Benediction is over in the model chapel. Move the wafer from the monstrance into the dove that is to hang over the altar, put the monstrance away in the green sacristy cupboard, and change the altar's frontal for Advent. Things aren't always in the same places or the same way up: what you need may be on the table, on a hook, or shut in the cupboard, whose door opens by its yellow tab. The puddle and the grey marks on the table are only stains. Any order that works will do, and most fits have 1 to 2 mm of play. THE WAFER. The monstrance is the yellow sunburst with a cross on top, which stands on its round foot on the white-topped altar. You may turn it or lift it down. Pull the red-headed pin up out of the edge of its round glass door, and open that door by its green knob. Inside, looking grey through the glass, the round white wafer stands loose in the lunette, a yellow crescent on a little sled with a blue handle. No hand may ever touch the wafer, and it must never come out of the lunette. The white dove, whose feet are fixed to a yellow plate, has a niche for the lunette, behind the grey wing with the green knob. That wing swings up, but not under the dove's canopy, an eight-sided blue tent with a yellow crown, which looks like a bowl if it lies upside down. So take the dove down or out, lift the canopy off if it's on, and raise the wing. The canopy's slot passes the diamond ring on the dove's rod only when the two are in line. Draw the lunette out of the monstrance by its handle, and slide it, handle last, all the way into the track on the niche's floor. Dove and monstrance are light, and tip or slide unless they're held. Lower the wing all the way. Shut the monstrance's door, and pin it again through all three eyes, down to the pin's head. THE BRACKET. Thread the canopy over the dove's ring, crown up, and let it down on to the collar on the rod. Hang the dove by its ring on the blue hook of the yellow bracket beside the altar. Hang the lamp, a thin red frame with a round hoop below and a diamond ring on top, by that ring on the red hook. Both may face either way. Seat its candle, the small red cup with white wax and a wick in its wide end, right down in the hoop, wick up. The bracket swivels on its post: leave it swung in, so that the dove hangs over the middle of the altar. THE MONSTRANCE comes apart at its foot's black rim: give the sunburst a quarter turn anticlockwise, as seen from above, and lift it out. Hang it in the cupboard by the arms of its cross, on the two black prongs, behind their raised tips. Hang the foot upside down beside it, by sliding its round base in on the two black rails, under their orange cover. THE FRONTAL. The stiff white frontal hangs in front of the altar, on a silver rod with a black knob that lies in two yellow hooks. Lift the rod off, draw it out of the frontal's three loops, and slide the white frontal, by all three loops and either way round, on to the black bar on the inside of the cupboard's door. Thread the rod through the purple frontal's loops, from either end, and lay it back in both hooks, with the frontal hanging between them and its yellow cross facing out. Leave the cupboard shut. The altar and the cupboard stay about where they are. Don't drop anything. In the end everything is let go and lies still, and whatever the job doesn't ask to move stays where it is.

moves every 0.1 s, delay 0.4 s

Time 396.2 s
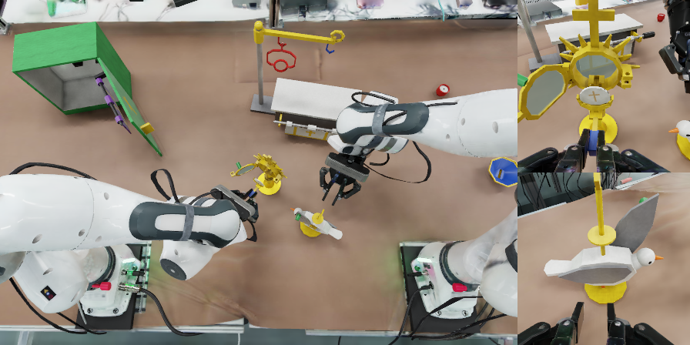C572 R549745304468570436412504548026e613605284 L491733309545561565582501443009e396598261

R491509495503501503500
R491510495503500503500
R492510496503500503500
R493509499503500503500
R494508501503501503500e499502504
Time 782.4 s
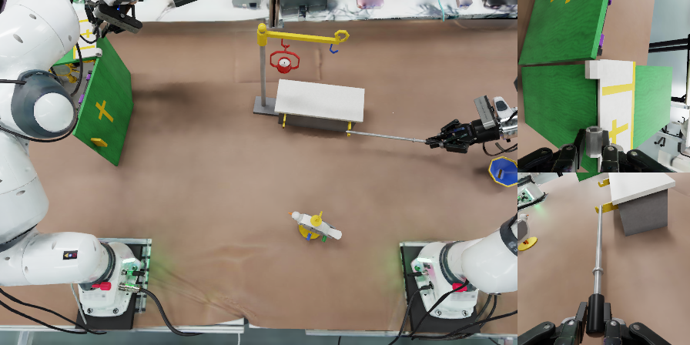C572 R637744355417555495514530594019e641612306 L367697430429569487432428487018e382633326

L501504506
L501504505
L500503504
L500503503
L499502502
L499502502
L499501502
L500501502
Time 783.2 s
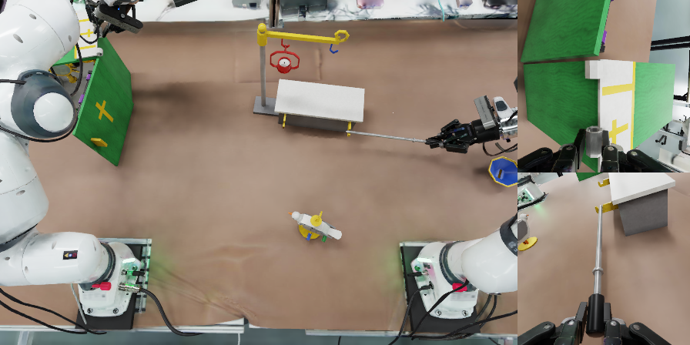C572 R637744355417555495514530594019e641612306 L367697431430570488431429487018e382633326

L500501502
L500501502
L500501502
L500501502
hold
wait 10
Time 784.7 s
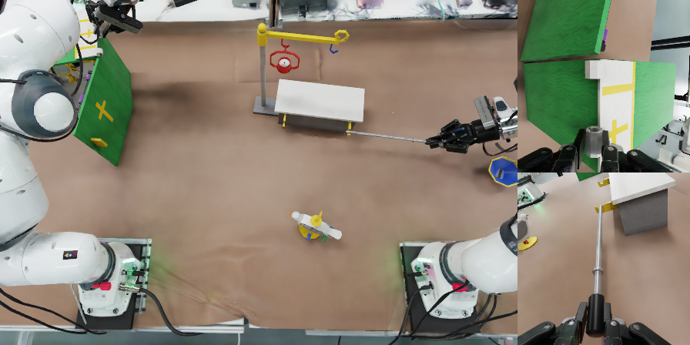C572 R637745355417555495514530594019e641612306 L367698431430570488431429487018e382633326

hold
hold
hold
hold
hold
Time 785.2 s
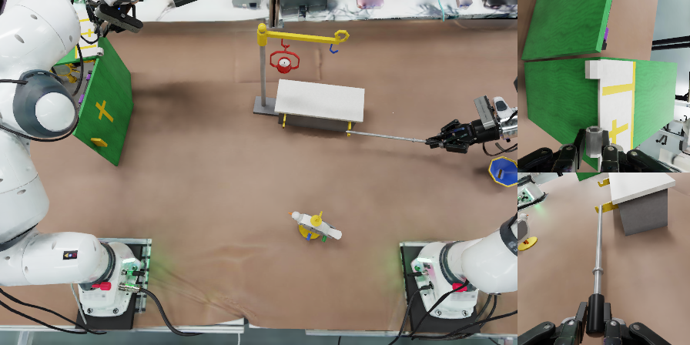C572 R637745355417555495514530594019e641612306 L367698432430570488431429487018e382634326

L499500498500500500516
L500500498500500500516
L500500498500500500516
L500500498500500500509
hold
hold
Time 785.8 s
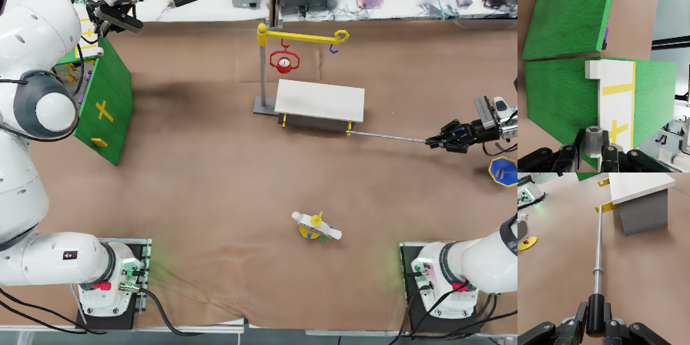C572 R637745355417555495514530594019e641612306 L367698432430570488431429487022e382634326

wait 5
L502498499
L504496499
L506494499
L508492499
L515484501
L521477502
L527471504
L530469506
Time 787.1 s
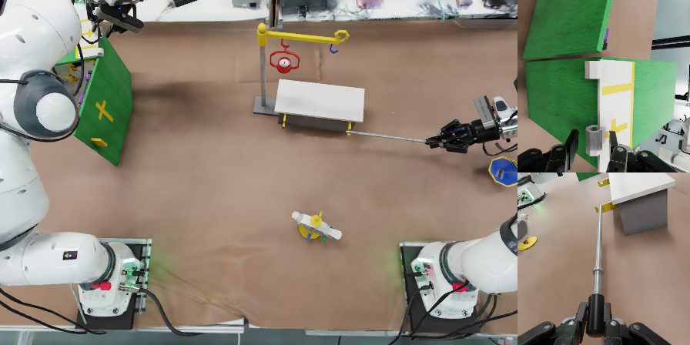C572 R637745355417555495514530594019e641612306 L368697432430570489431429487034e383634326

L521480507
L511492508
L502502507
L497506506
L496505505
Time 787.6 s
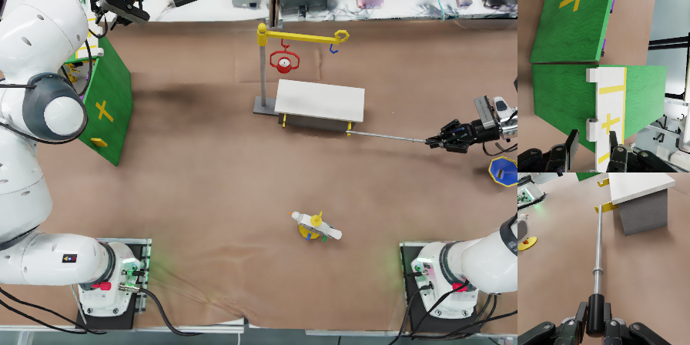C572 R637745355417555495514530594019e641612306 L376688431429570490432428486034e387634326

L498503504
L499501504
L499500504
L499500503
L499501503
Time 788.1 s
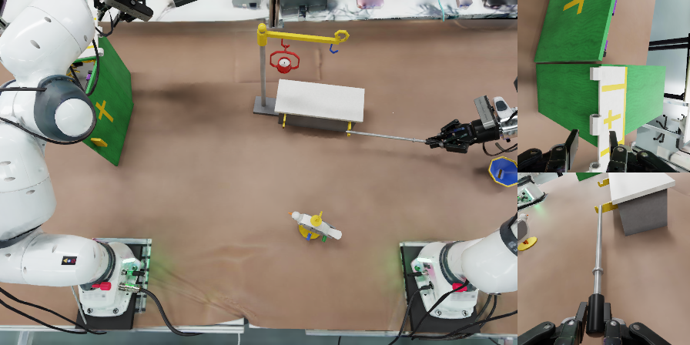C572 R637745355417555495514530594019e641612306 L378687432429570489431429486034e390637327

L499501503
L499501503
L499501503
L499501503
L499501503
L500501503
L500501503
L501501502
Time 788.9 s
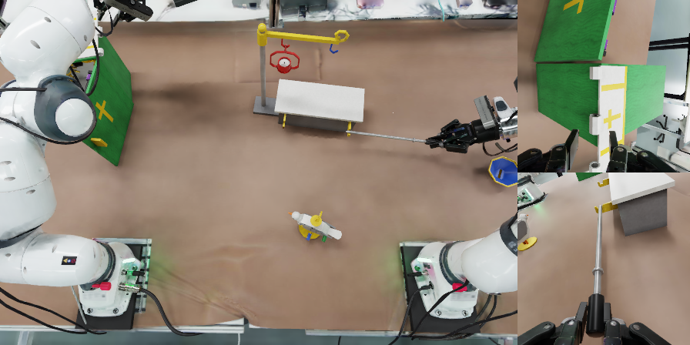C572 R637745355417555495514530594019e641612306 L378687432430570489431429486034e390637327

hold
hold
L499498499
L499498499
L499498499
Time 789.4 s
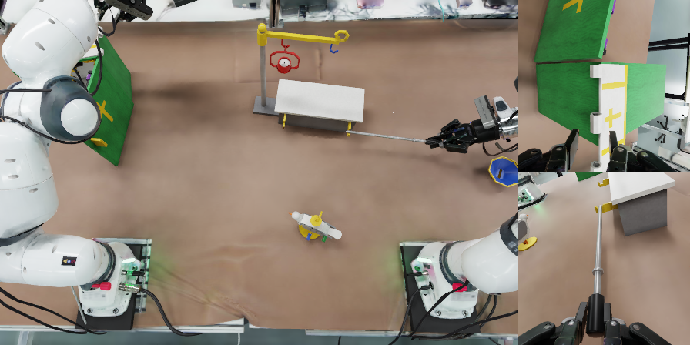C572 R637745355417555495514530594019e641612306 L378687433430570488431429487034e391640328

L500495490505494500494
L501493480509487499494
L502490471513481498494
L503489462514478497500
L501488456514477497500
L499488451514476498500
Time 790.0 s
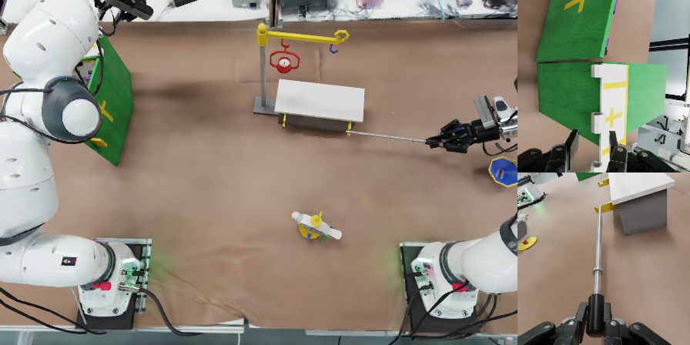C572 R637745355417555495514530594019e641612306 L378687433430570488432429484031e391640328

L496489448513475499500
L494490446512474499500
L492492446511474499500
L491494447511474499500
L489496450510473499500
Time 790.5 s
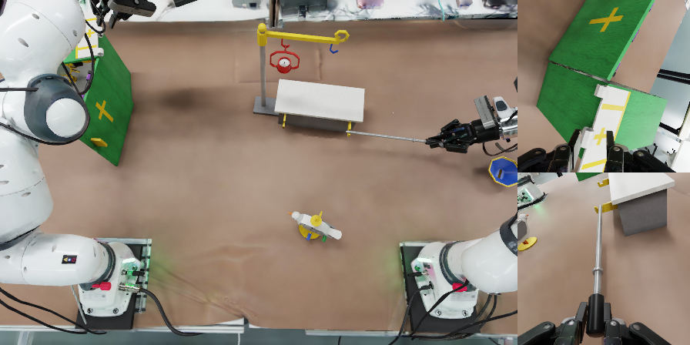C572 R637745355417555495514530594019e641612306 L379684426435574484437435457028e388633325

L488498451510473499500
L487500454509472499500
L487502456509472498500
L487503459508472498500
L486504461508472498500
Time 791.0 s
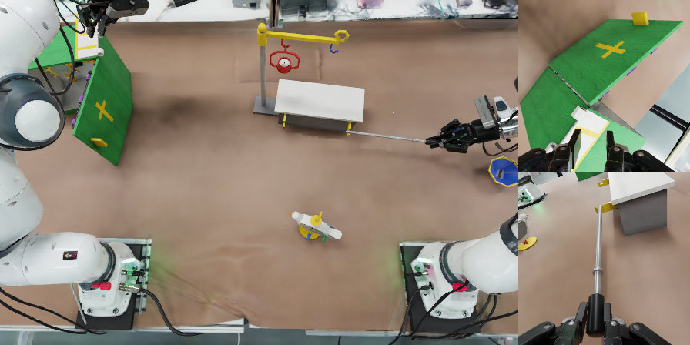C572 R637745355417555495514530594019e641612306 L376679412443578475456445429028e382622317

L486505463509471498500
L487506465509471498500
L488507467509471498500
L488508469510471498500
L489509470510471498500
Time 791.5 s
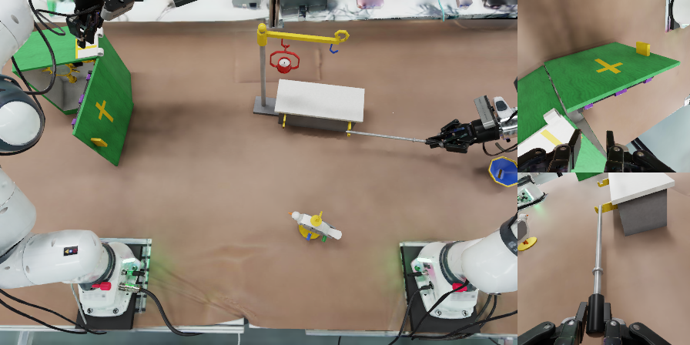C572 R637745355417555495514530594019e641612306 L371679403455583466481454413028e377617312

L490509471510471498500
L494507474507478499500
L495507476506479499500
L497507477506480499500
L498508478507479499500
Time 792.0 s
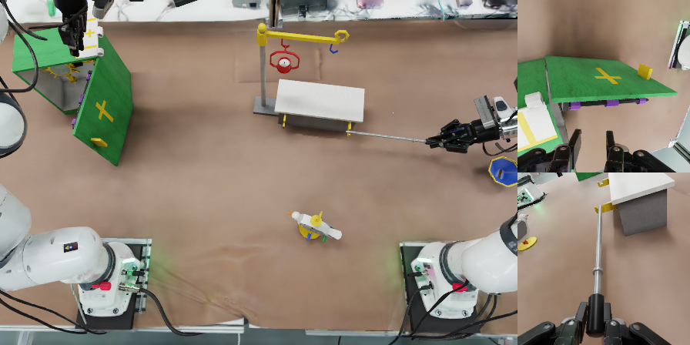C572 R637745355417555495514530594019e641612306 L366679397469587462509463408028e373612307

L496508478507479498500
L495508477507479498500
L495507476506478498500
L497507478505482499500
L500506481504487499500
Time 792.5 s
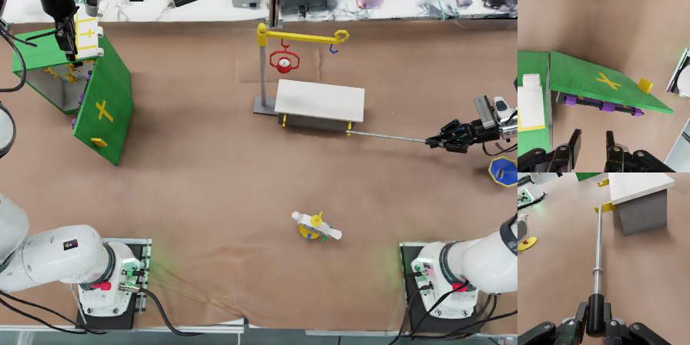C572 R637745355417555495514530594019e641612306 L363680393478590462529469410028e371609303

L503507483503491499500
L504507485502493499500
L504507485502494499500
L504506486502494499500
L504506486502494499500
